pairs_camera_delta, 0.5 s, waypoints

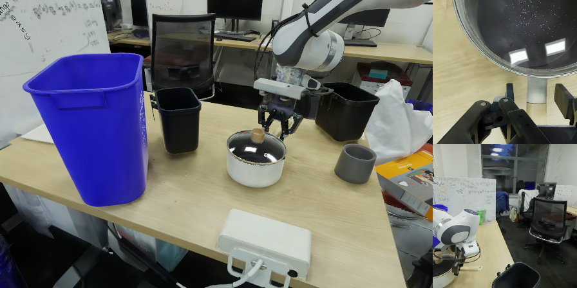R 178 -15 793, -18 93 33, -79 -33 51, 51. Camera 465, 2 -85 -53

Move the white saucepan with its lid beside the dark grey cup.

position x=-8 y=+19 z=+5 rotation rx=+0.1 ry=-0.3 rz=-0.1 grip=-1
